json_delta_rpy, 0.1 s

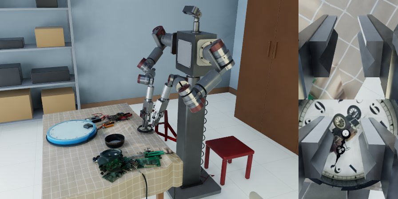R 305 -44 40, 16 2 -99, 11 -99 0, 22. L 302 153 147, 18 -28 -94, -87 -50 -1, 17. Camera 895 1676 916, -32 -88 -34, -94 34 0

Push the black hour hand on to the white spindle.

{"right": {"position": {"x": -0.3, "y": -0.2, "z": 13.2}, "rotation": {"roll": -0.2, "pitch": 0.1, "yaw": 0.2}, "grip": 0.76}, "left": {"grip": 0.22}}
